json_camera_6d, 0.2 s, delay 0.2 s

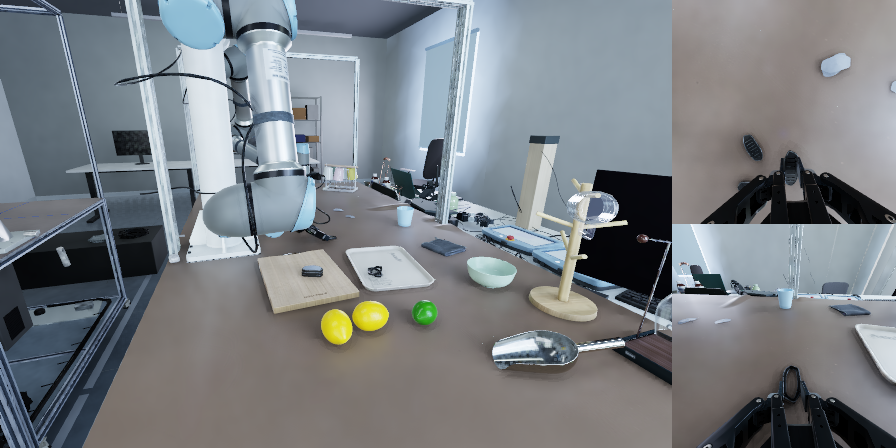R -46 52 1306, 73 43 53, 45 28 -85, 30. L -174 -98 1694, 0 95 30, 68 22 -70, 21. Camera 464, 0 -95 -31
{"right": {"position": [-0.046, 0.052, 1.306], "rotation": [0.510, -0.860, -0.007, 0.452, 0.275, -0.849], "gripper": 0.030}, "left": {"position": [-0.174, -0.098, 1.694], "rotation": [0.730, -0.207, 0.652, 0.684, 0.222, -0.695], "gripper": 0.021}}

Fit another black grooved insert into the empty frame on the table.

{"right": {"position": [-0.046, 0.052, 1.306], "rotation": [0.510, -0.860, -0.008, 0.452, 0.276, -0.849], "gripper": 0.000}, "left": {"position": [-0.172, -0.113, 1.688], "rotation": [0.729, -0.208, 0.652, 0.684, 0.220, -0.695], "gripper": 0.000}}
